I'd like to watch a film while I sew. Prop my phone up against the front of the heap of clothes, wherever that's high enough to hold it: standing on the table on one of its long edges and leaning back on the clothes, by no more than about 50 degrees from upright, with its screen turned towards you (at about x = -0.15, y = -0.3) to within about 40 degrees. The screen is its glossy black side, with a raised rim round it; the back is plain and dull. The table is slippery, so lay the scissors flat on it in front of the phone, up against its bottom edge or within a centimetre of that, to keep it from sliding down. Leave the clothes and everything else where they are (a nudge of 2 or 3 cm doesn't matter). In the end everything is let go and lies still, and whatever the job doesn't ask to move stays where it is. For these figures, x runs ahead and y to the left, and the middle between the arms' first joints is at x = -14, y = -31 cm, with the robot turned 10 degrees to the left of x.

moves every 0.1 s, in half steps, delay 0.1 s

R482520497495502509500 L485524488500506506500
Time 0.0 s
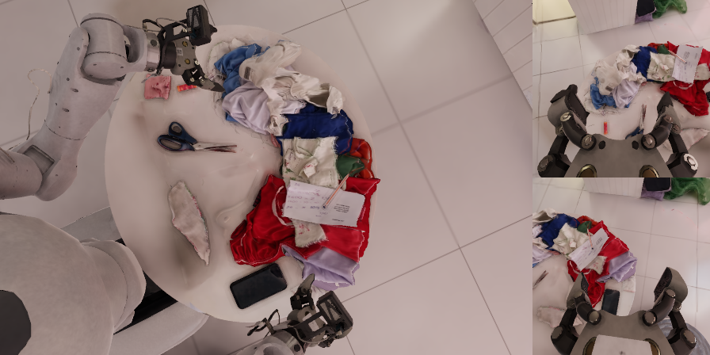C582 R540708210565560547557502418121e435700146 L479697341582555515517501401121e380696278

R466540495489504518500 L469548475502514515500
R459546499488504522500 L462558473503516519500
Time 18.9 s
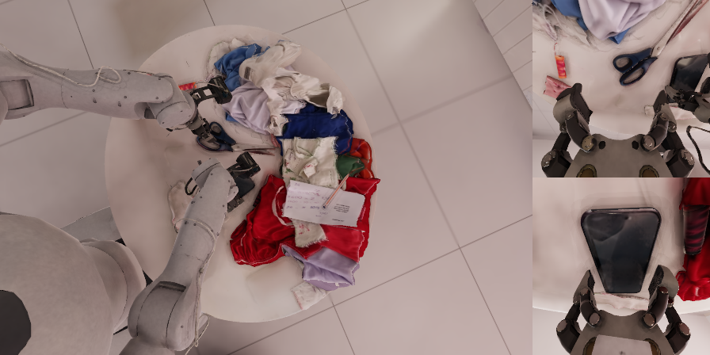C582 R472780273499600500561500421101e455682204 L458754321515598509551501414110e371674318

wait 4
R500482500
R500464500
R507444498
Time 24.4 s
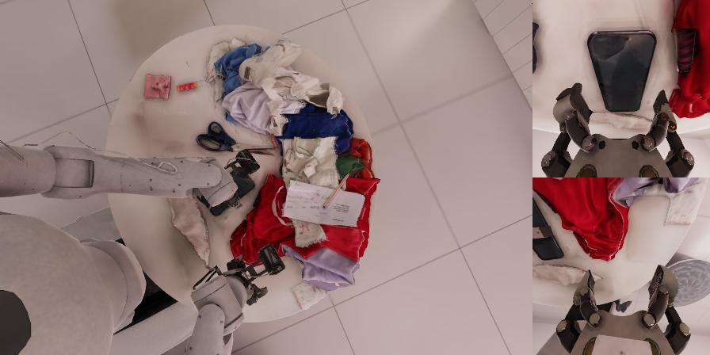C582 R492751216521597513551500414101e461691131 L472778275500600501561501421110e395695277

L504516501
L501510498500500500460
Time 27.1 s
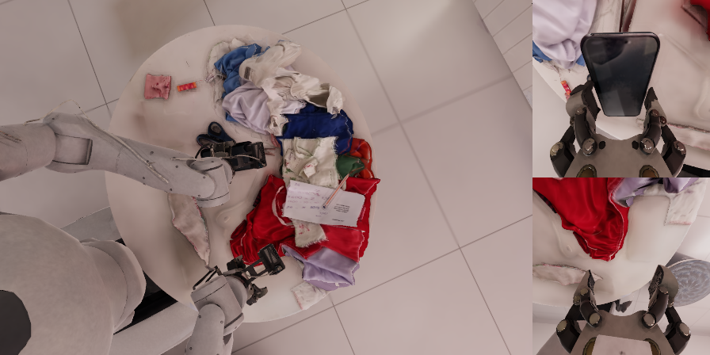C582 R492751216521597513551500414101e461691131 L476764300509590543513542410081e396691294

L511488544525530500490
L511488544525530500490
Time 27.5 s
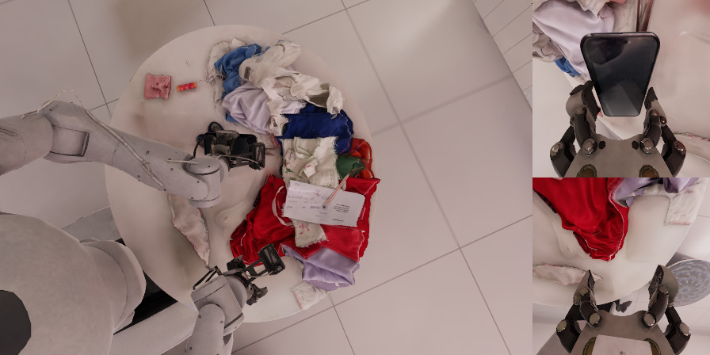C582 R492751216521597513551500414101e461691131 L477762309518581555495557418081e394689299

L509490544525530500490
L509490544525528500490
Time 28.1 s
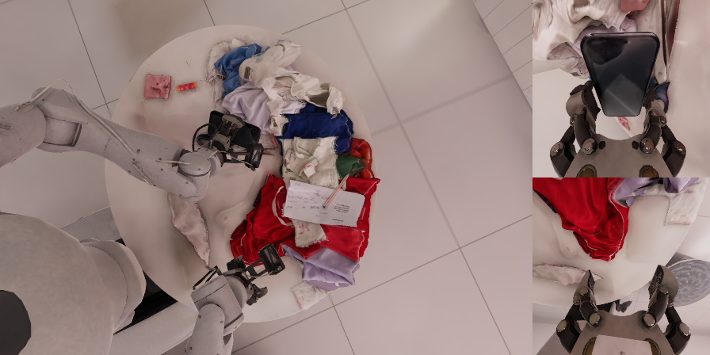C582 R492751216521597513551500414101e461691131 L479760320534568565476573436081e390687304

L501498513508508502490
L505496514508510500490
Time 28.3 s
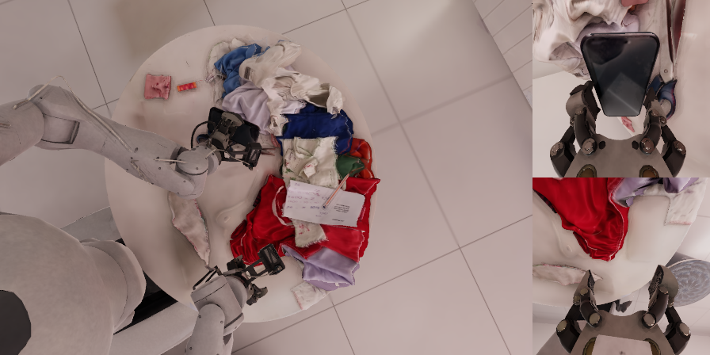C582 R492751216521597513551500414101e461691131 L479760320535567566473574439081e389686305

L506496518510510501490
L504496522510510501490
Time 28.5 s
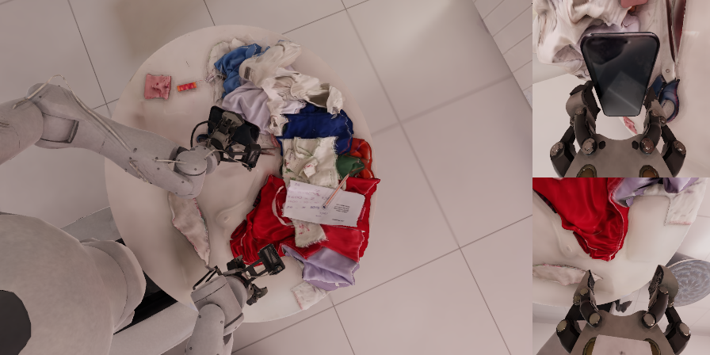C582 R492751216521597513551500414101e461691131 L479759322537565566471576442081e389686306

L505496520508510500490
L504496518508508500490e489500501
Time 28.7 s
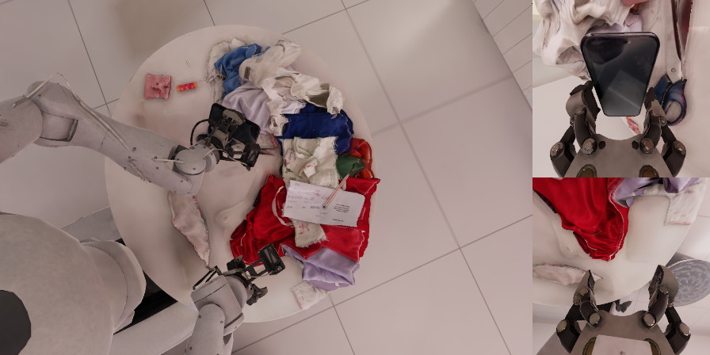C582 R492751216521597513551500414101e461691131 L480759323540563567469577445081e388685307

L503496511504504499490e493502496
hold
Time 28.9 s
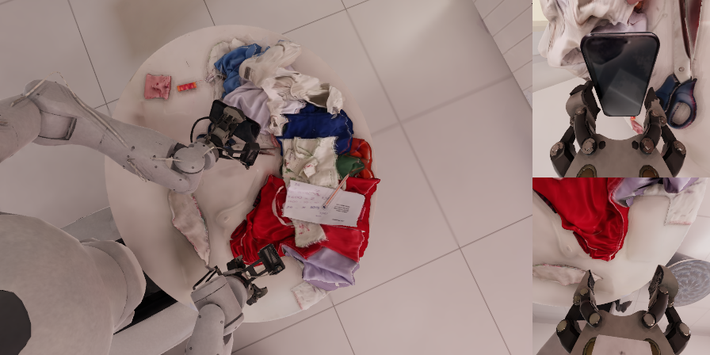C582 R492751216521597513551500414101e461691131 L480759325541562567468579448081e388685307

hold
hold
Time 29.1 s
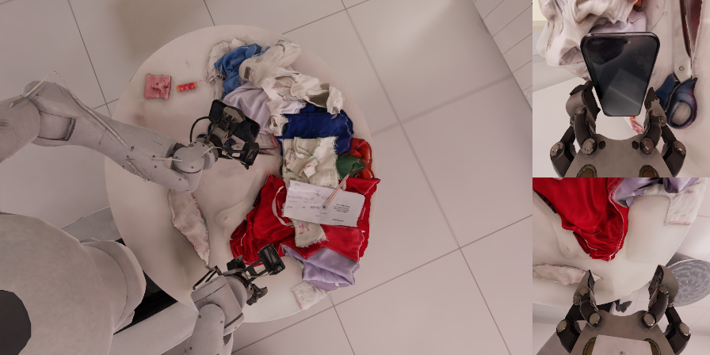C582 R492751216521597513551500414101e461691131 L480759325541562567468579447081e387685307

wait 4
L504514507
L507528514
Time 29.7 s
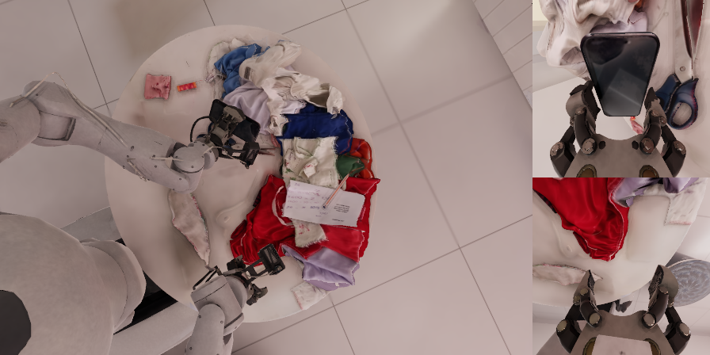C582 R492751216521597513551500414101e461691131 L480760325541562567468579447081e388686306

L505522514
L507516512500496500490
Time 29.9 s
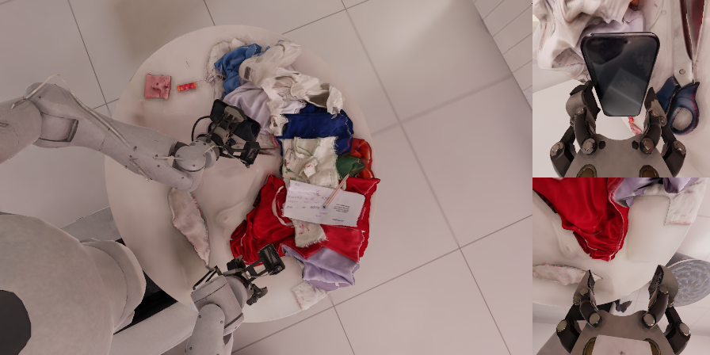C582 R492751216521597513551500414101e461691131 L480763326541562567467578447081e388686306

L510516511
L507518512
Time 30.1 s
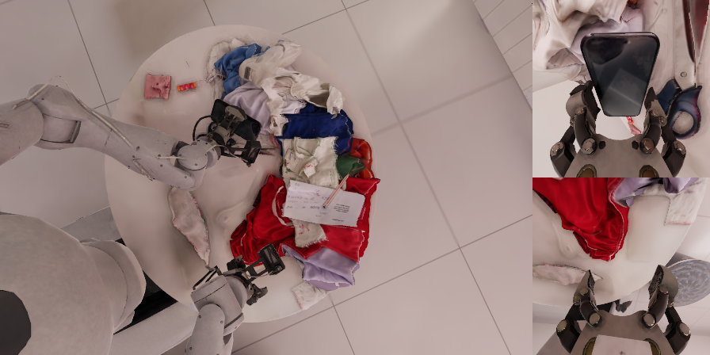C582 R492751216521597513551500414101e461691131 L481765327540562567468578447081e390686305

L506512510
L506508508499498502490
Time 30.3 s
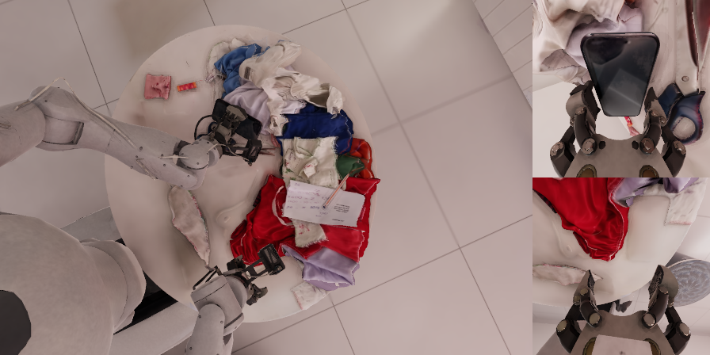C582 R492751216521597513551500414101e461691131 L481767328540562567468578447081e390687304

L508508508
L508508508
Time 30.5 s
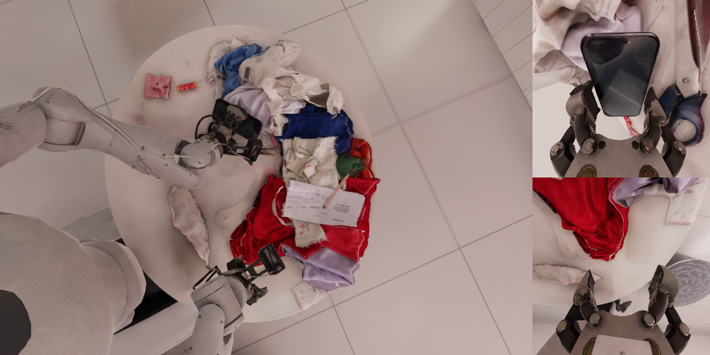C582 R492751216521597513551500414101e461691131 L482767329539563567467578446081e391687304

L504506507
L505504505
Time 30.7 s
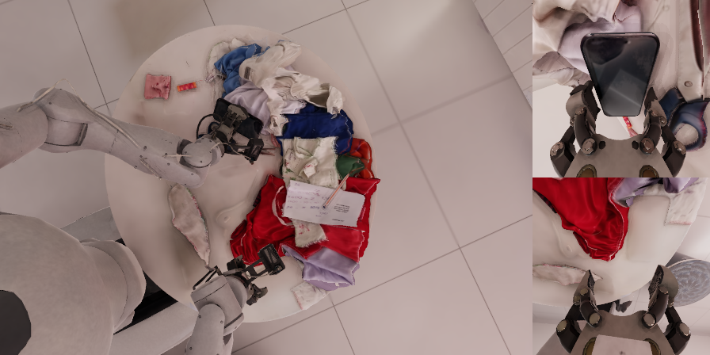C582 R492751216521597513551500414101e461691131 L482768329539563567467578446081e392687303

L508506508
L507504506
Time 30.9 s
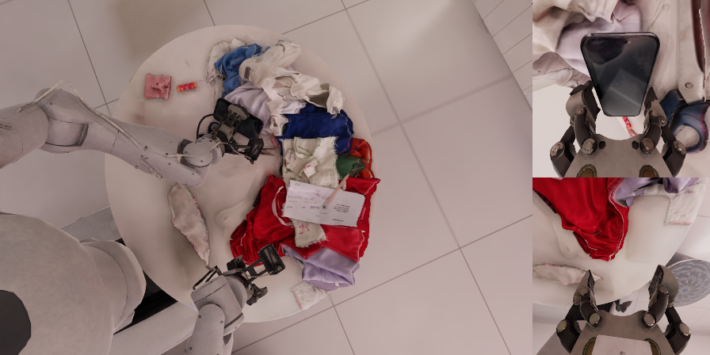C582 R492751216521597513551500414101e461691131 L482769330539563567467578446081e392687303

L503498505
L504496501
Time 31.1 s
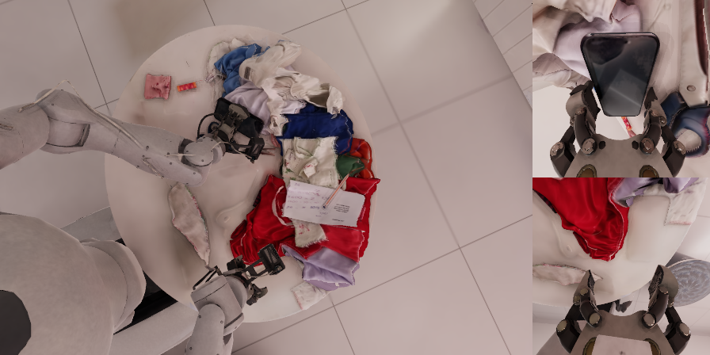C582 R492751216521597513551500414101e461691131 L482770330539563567467578446081e393687303

L504496501
L504496501
L504496501
hold
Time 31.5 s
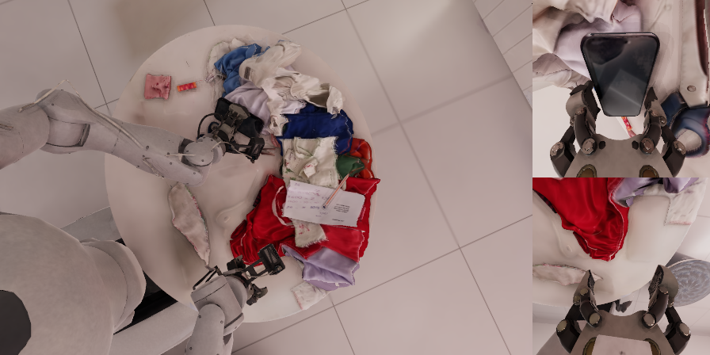C582 R492751216521597513551500414101e461691131 L483769330539563567467578446081e393687303

hold
hold
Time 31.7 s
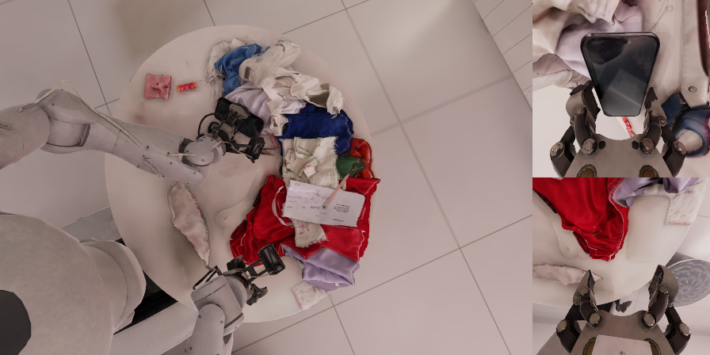C582 R492751216521597513551500414101e461691131 L483769330539563567468578446081e393687303

L501498498
hold
L499498498
hold
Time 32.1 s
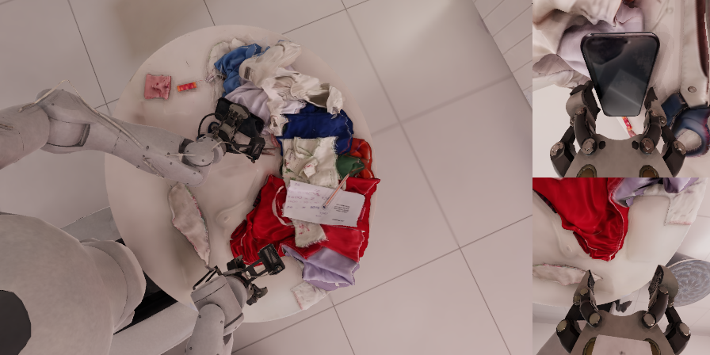C582 R492751216521597513551500414101e461691131 L483769330539563567468578446081e393687303

L496498499
L494500500500500500514
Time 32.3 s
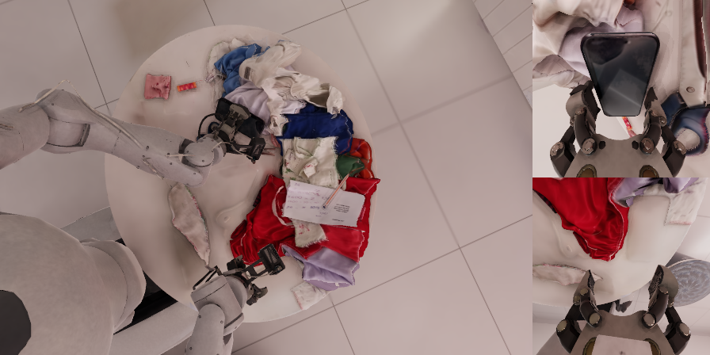C582 R492751216521597513551500414101e461691131 L483768330539563567468578446081e393687303

L494500498500500500509
L493496496500500500507
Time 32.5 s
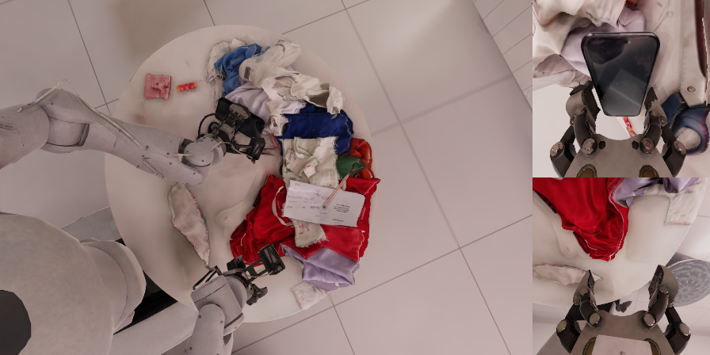C582 R492751216521597513551500414101e461691131 L483768329540563567468578446089e393687303

L489492493
L485488488
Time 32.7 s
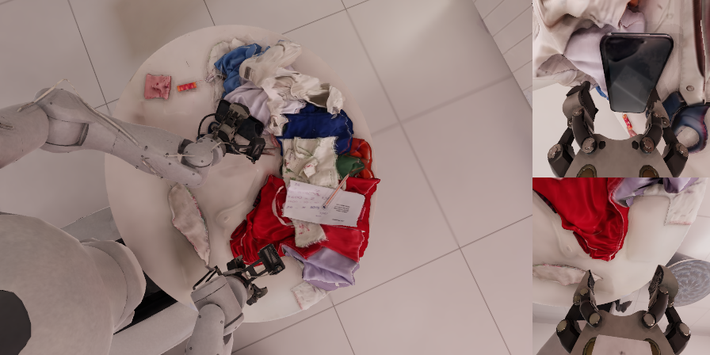C582 R492751216521597513551500414101e461691131 L483767329540562567469578446089e392687304

L484484483
L477464469
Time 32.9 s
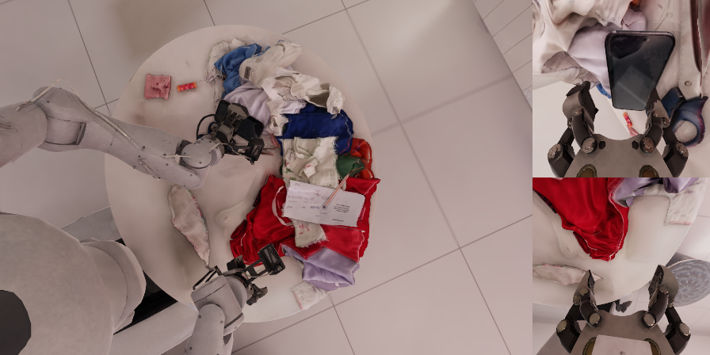C582 R492751216521597513551500414101e461691131 L482764327540562567469578446089e390686305

L470448459497502503500
L468432450487502509500
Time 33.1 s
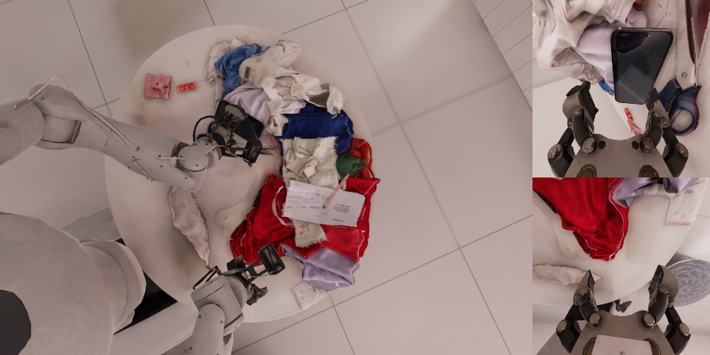C582 R492751216521597513551500414101e461691131 L480759324539563567469578445089e388685306

L468422450480502513500
L473408453478502513500e467488516
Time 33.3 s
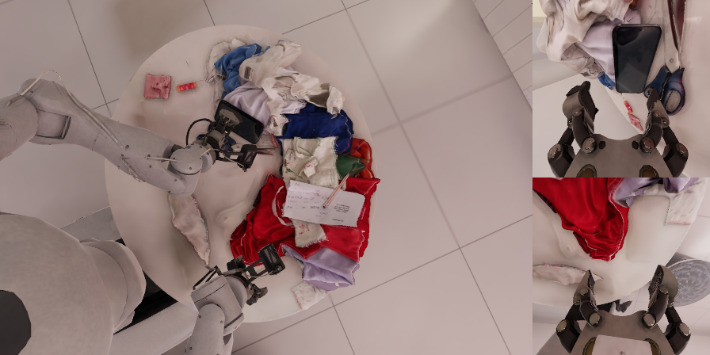C582 R492751216521597513551500414101e461691131 L476751318536570562465572440089e384684309

L473406455476500512500e473494509
L482444474484498506500
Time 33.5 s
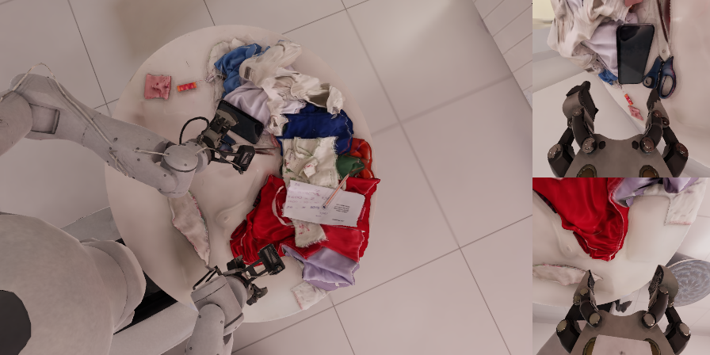C582 R492751216521597513551500414101e461691131 L473742314532576556461564434089e382683310

L495482495
L492506500
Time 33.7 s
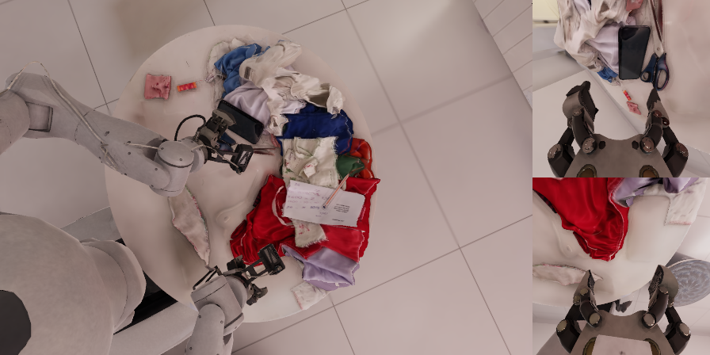C582 R492751216521597513551500414101e461691131 L474738313533577554462563433089e382683310

L494506500
L494506500
L494506500
L494504500
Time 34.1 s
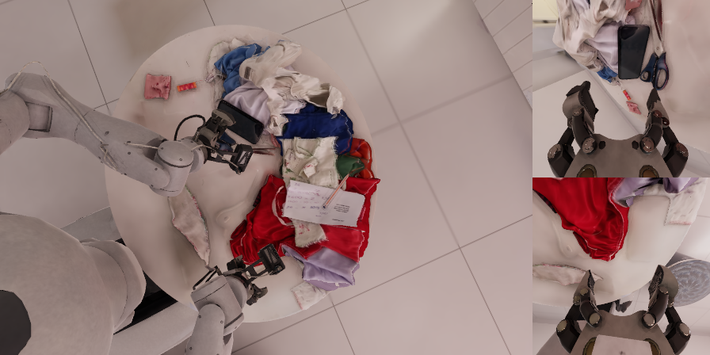C582 R492751216521597513551500414101e461691131 L473739313532577554461563433089e381683310

L496502501
hold
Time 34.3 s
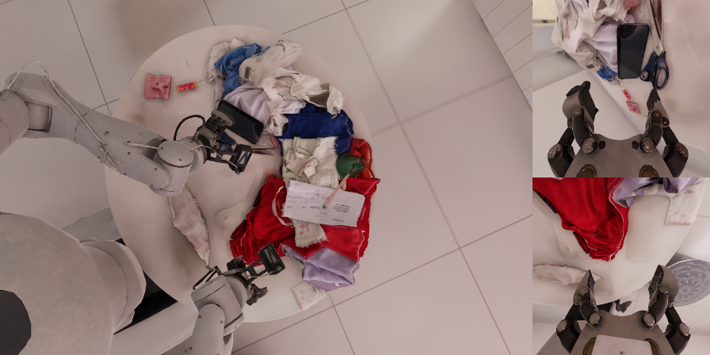C582 R492751216521597513551500414101e461691131 L473739313532578554461563433089e381683310

hold
hold
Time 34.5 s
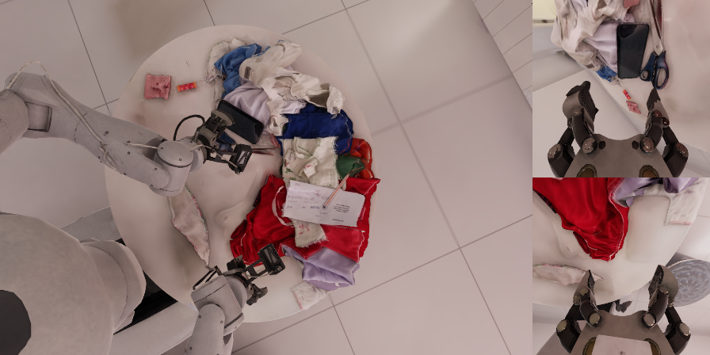C582 R492751216521597513551500414101e461691131 L473739313532578554461563433089e381683310

hold
hold
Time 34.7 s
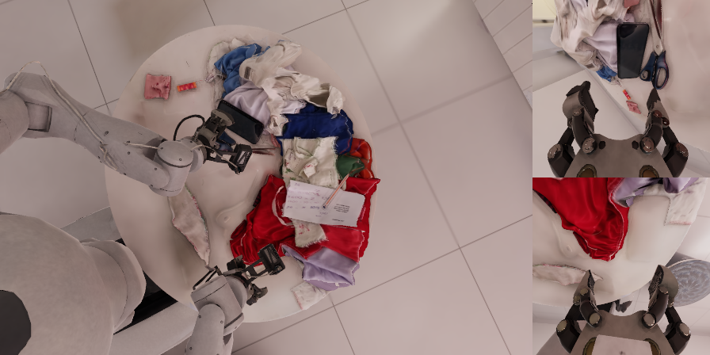C582 R492751216521597513551500414101e461691131 L473739313532578554461563433089e381683310

hold
hold
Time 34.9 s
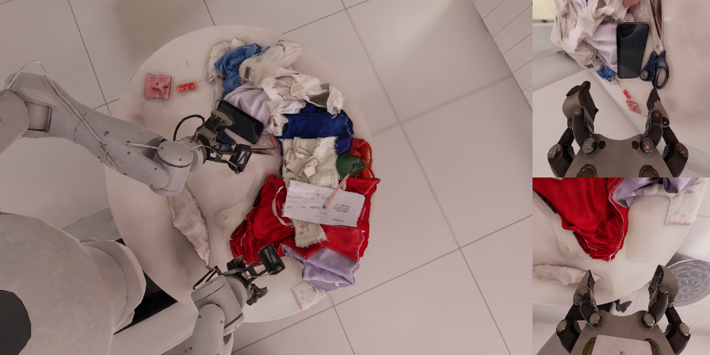C582 R492751216521597513551500414101e461691131 L473739313532578554461563433089e381683310

hold
hold
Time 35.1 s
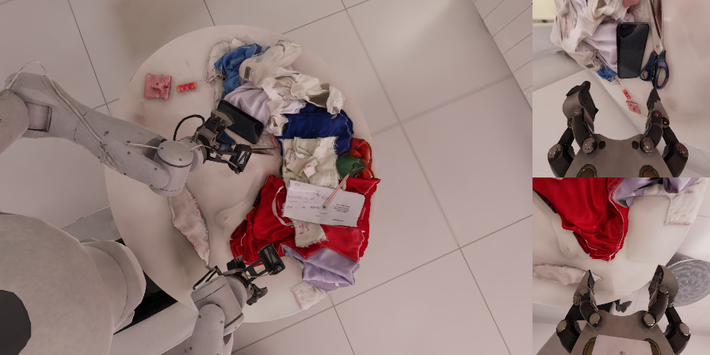C582 R492751216521597513551500414101e461691131 L473739313532578554461563433089e381683310

hold
hold
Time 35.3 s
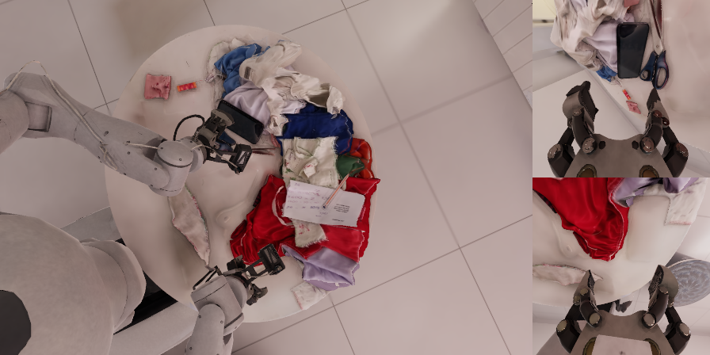C582 R492751216521597513551500414101e461691131 L473739313532578554461563433089e381683310

hold
hold
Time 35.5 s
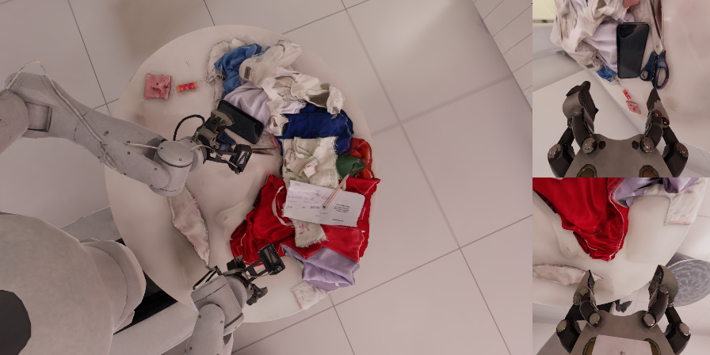C582 R492751216521597513551500414101e461691131 L473739313532578554461563433089e381683310

done
